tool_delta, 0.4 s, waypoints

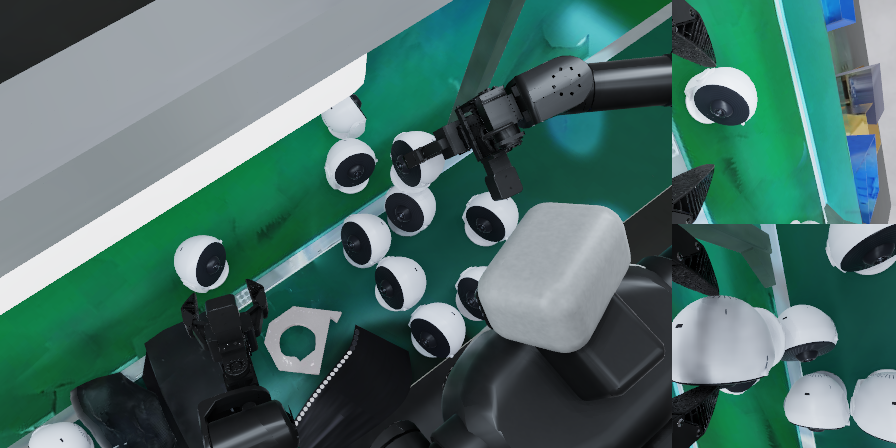R 176 1027 534, -32 92 21, -85 -19 -49, 85. L -218 1063 280, -29 52 80, 95 8 29, 92. Camera 1256, 0 94 35, 100 0 0

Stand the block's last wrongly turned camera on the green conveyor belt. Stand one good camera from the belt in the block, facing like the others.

R528401500501499500459 L500500500500500500499
